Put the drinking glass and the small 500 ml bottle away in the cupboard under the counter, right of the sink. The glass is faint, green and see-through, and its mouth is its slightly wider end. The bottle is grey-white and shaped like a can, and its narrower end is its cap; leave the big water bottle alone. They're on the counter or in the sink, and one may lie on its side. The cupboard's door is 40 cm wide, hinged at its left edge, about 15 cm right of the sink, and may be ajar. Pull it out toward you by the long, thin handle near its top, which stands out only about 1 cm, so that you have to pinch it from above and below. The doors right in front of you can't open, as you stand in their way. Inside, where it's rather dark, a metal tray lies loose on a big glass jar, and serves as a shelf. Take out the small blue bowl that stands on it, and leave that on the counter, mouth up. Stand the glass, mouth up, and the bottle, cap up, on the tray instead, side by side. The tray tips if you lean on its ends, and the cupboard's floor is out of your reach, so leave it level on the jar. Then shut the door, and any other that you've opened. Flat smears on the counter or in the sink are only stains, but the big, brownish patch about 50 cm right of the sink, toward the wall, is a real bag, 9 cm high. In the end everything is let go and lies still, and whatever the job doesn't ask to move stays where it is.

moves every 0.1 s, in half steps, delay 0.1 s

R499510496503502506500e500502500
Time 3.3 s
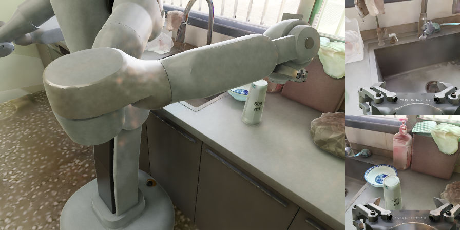C536 R579580410536557574590500456102e471543317 L450614557575556534540502408102e335569462

R494534486511506520500e499506501
R486570469523512539500e497512503
R477600455534518556500e496520504
R468622444540522568500e497524506
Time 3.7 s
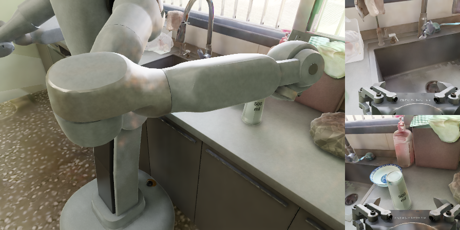C536 R576591406528552581583529453102e471545318 L450614557575556534540502408102e335569462

R460636438544526572500e497526506
R451640435544530572500e496528507
R444638434542532569500e494528509
R443628435534532562500e496526507
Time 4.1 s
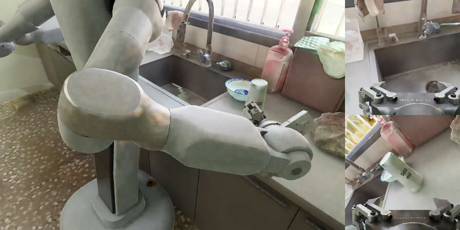C536 R566616395522536591547578458102e470550319 L450614557575556534540502408102e335569462

R446612441527528552500e497522506
R454586452520522539500e499516504
R471554469511514523500e500510503
R487524487503506508500e499504501
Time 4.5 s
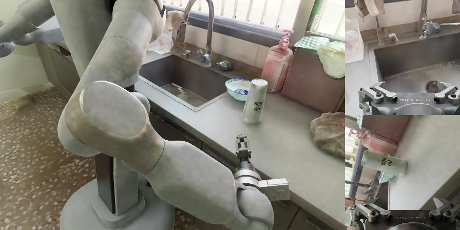C536 R558632386526529592519592466102e470553320 L450614557575556534540502408102e335569462

R497504497
hold
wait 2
R500506500504502501500e504508501
R500526500511508508500e511522506
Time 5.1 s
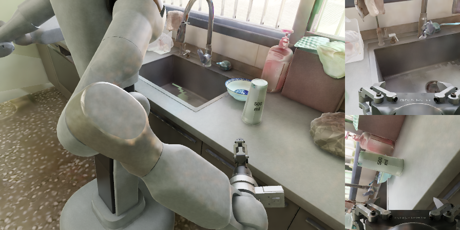C536 R557634385528528592516593467102e471555321 L450614557575556534540502408102e335569462

R499556499519514515500e523540511
R499580496520518520500e533556518
R497598494520520522500e540564522
R496604493520520522500e547566527
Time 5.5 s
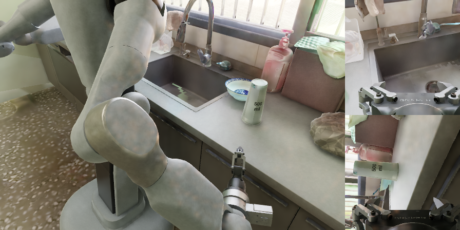C536 R557644385535519592503598478102e474562323 L450614557575556534540502408102e335569462

R496602490514518520500e550562529
R498592487507514516500e545550528
R500570489503508511500e538538524
R500542492501504507500e524524515
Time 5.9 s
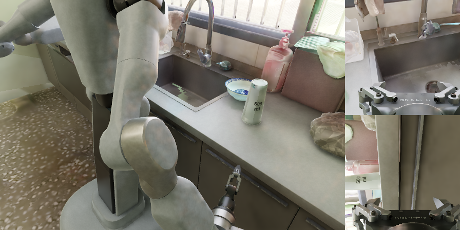C536 R557663383544515588488599489102e483573328 L450614557575556534540502408102e335569462

R501518496e511508506
R501506499
hold
hold
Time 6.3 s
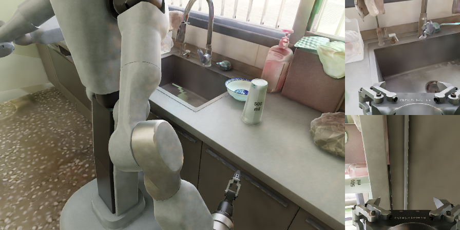C536 R557666382545516588487599489102e485575330 L450614557575556534540502408102e335569462

hold
hold
R503500503500500500460
R503500506500500500460
R504500510500500500460
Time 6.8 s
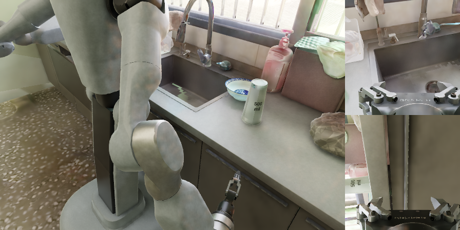C536 R557666383545516588487598489074e486575330 L450614557575556534540502408102e335569462

R506500511500498500460
R507500510500498500460e518492496
R506500508500500500470e520490494
R499502510499498501486
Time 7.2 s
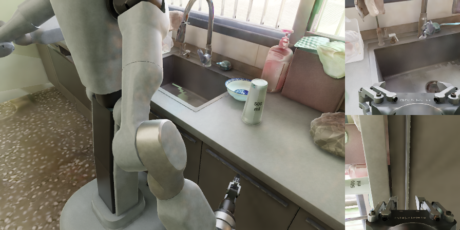C536 R559666384545516588487599489024e487575329 L450614557575556534540502408102e335569462

R499502513
R503502508
R503502508
R504502510
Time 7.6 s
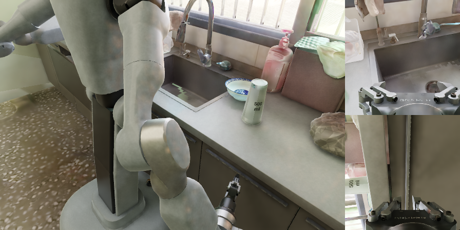C536 R559666386544516588487598489021e489574329 L450614557575556534540502408102e335569462

R503502511
R503502511e514496500
R503502508e516494498
R500502508
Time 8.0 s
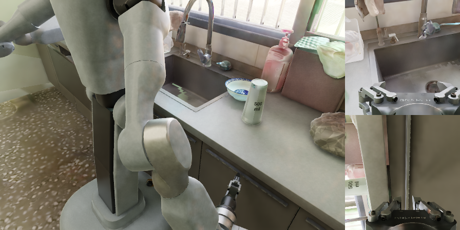C536 R560666387544516588487598489021e490574329 L450614557575556534540502408102e335569462

R501500510
R503502511
R504502510
R504502510
